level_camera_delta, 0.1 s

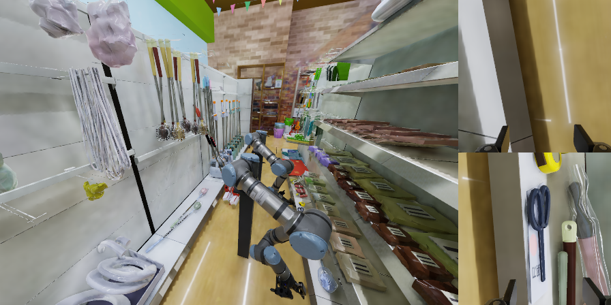R 642 1012 1049, 80 57 -19, 54 -82 -21, 66. L 381 1017 407, 51 84 -19, -74 54 40, 66. Camera 1093, 0 37 93, 100 0 0

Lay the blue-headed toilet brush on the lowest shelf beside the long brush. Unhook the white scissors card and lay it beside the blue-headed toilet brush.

done
